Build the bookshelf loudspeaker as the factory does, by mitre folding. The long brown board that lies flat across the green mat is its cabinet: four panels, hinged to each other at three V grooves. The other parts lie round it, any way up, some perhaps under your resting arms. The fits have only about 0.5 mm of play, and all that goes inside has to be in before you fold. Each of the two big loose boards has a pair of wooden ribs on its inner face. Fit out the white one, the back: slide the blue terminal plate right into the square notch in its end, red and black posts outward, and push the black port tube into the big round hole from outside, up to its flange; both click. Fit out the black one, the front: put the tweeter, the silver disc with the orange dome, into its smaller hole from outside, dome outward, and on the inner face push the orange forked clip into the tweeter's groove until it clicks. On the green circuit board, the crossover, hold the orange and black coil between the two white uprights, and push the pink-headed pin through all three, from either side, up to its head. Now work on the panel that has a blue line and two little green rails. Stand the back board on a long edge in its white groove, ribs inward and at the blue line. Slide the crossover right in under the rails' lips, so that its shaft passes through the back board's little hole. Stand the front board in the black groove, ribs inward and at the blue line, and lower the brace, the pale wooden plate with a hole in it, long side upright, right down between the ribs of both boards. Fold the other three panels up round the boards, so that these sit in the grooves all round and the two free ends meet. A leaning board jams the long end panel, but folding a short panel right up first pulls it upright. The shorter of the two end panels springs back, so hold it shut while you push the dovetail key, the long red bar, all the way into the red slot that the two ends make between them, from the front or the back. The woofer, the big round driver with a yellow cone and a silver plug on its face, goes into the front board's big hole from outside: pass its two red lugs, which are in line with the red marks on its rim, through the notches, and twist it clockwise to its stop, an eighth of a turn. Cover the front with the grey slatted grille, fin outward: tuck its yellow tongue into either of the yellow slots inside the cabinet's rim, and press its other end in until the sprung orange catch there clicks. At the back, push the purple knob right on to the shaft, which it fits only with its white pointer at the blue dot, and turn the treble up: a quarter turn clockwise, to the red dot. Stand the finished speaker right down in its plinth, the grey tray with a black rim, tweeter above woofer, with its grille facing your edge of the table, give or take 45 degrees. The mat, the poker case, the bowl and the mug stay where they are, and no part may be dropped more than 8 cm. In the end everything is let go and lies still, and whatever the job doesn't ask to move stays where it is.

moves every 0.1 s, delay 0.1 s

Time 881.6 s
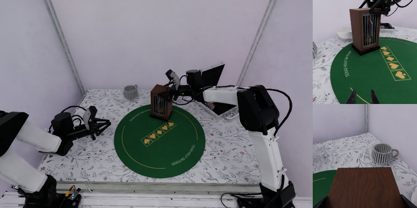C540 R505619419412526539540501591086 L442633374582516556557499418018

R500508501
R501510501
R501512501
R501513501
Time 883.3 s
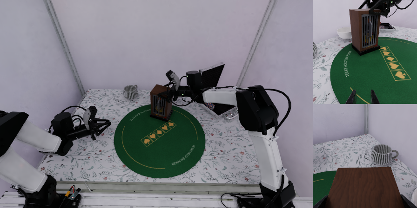C540 R504619420411524539541500591086 L442633374582516556557499418018

R501508500
R501508500
R501508500
R501508500
R501508500
R501507500
R501508500
R501507500
R501507500
R501507500
R501507500
R501507500
R501507500
R501504500
R501502500
R501500500
R502498500
R502496499
R503495499
R503494499
R503494499
R503494499
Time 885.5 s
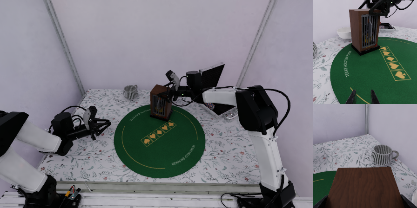C540 R504619420411524539540500592086 L442633374582516556557499418018

R503494498
R503494498
R502495498
R502495498
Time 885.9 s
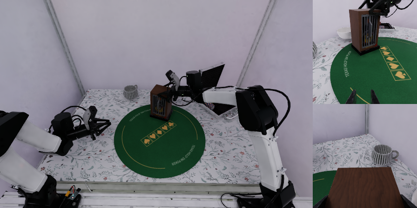C540 R504619420411524539540500592086 L442633374582516556557499418018

R502495498
R501495498
R501495497
R501495497
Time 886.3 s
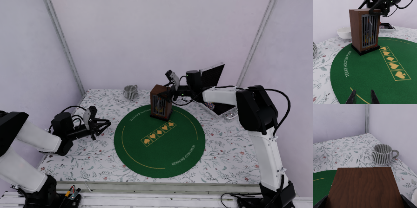C540 R504619420411525539540500592086 L442633374582516556557499418018

R501495498
R501496498
R500494499
R500494499
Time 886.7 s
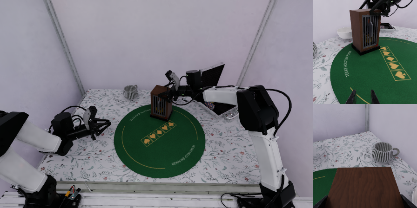C540 R505620419412527538540500592086 L442633374582516556557499418018

R500494500
R500494500
R499494499
R499494499
R499495499
R500494500
R500494500
R499495500
R499495500
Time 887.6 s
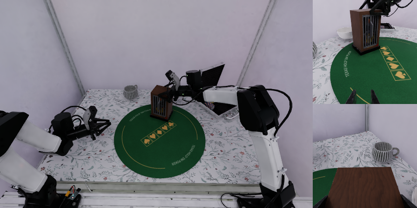C540 R505620419412527538540501592086 L442633374582516556557499418018

R499495500
R499495500
R499495500
R499495501
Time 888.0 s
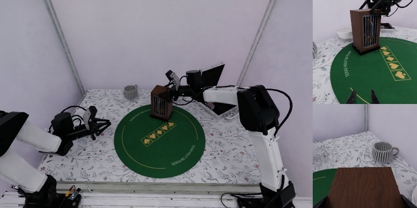C540 R505620419412527539541502591086 L442633374582516556557499418018

R500495502
R500496502
R499496502
R499497502
R499498502
R499499502
R499500502
R499500502
R499500502
R499500502
R499500502
R499500502
R499500502
R499500502
R499500502
R499499502503499500490
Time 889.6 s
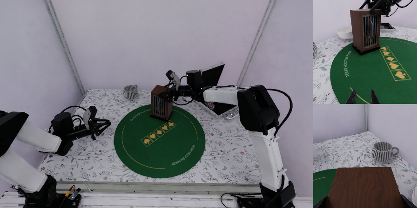C540 R505620419412527538541503591086 L442633374582516556557499418018

R499499502503499500490
R499498502504499500490
R498498502504499499490
R498498502504500499490
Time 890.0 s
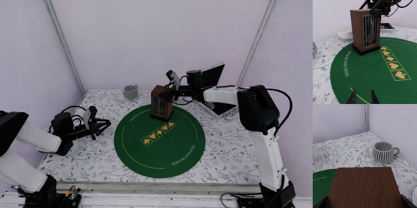C540 R505620419411527538540503592086 L442633374582516556557499418018

R498498502504500499490
R498498502505500499490
R498498502504500499490
R499497502504500499490
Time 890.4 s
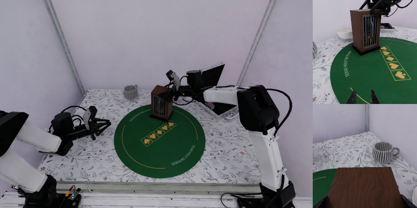C540 R505620419411527538540502592086 L442633374582516556557499418018

R500496503503500499490
R500497503503500499490
R500497503503501500490
R500496503
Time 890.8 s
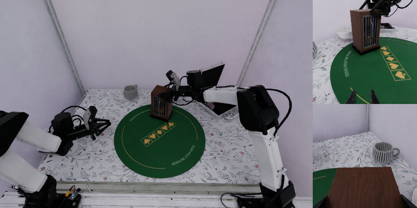C540 R505620419411527537539501592086 L442633374582516556557499418018

R500496503
R501495503
R500493503
R501493503
